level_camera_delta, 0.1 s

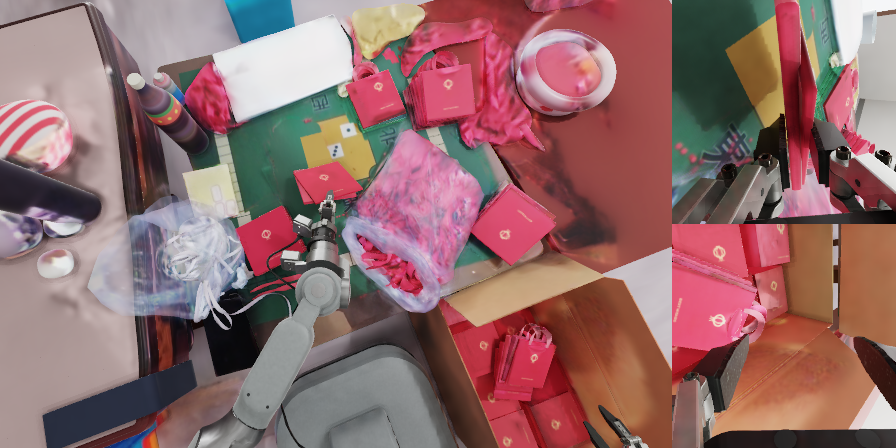R 564 727 -278, -12 67 73, -11 -74 66, 79. L -14 763 238, 9 54 84, 5 -84 54, 13. Camera 859, 0 98 20, 100 0 0

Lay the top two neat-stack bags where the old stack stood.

R500500500500500500501 L502502499499500500487
